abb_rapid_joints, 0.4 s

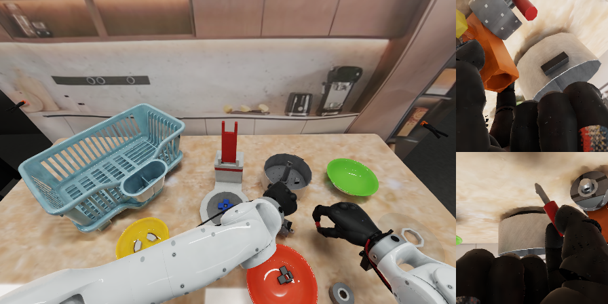R joints -112 -54 91 -102 -54 -13 4, 405 -250 85, 14 65 -75, -99 11 -9, 9, tips 3 -142 180, -3 -157 180, -10 -141 106, 3 -138 95, 18 -131 88. L joints 53 -83 -18 -80 81 8 -30, 437 -153 78, -6 -16 -98, 87 -50 3, 25, tips -4 135 181, -2 172 178, -14 141 92, 4 140 85, 17 139 82. Camera 170 -9 615, 70 1 -71, 1 -100 0
T_ROB_R: MoveAbsJ [-112.3,-53.6,91.0,-102.0,-53.8,-12.6,3.8], vmax, fine, tool0;
T_ROB_R: g_MoveTo 9.2;
T_ROB_R: Set_thumb [2.5,-141.7,180.0];
T_ROB_R: Set_index [-2.7,-156.9,179.7];
T_ROB_R: Set_middle [-9.5,-140.5,106.0];
T_ROB_R: Set_ring [3.0,-137.5,94.9];
T_ROB_R: Set_little [18.4,-130.7,87.7];
T_ROB_L: MoveAbsJ [52.9,-83.0,-17.5,-79.7,81.3,7.7,-29.9], vmax, fine, tool0;
T_ROB_L: g_MoveTo 25.2;
T_ROB_L: Set_thumb [-4.3,135.1,181.5];
T_ROB_L: Set_index [-2.4,171.9,178.1];
T_ROB_L: Set_middle [-14.4,140.5,92.0];
T_ROB_L: Set_ring [3.7,140.1,85.0];
T_ROB_L: Set_little [17.1,139.1,81.6];

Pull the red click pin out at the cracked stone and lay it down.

T_ROB_R: MoveAbsJ [-109.2,-49.2,85.9,-104.7,-66.2,-8.6,8.9], vmax, fine, tool0;
T_ROB_R: g_MoveTo 0.0;
T_ROB_R: Set_thumb [2.2,-141.6,180.2];
T_ROB_R: Set_index [-2.7,-157.0,179.8];
T_ROB_R: Set_little [18.3,-130.8,87.6];
T_ROB_L: MoveAbsJ [53.0,-83.0,-17.4,-79.3,81.1,7.4,-30.2], vmax, fine, tool0;
T_ROB_L: g_MoveTo 5.8;
T_ROB_L: Set_thumb [-4.5,135.7,181.4];
T_ROB_L: Set_index [-2.4,172.0,178.1];
T_ROB_L: Set_middle [-14.5,140.6,91.9];
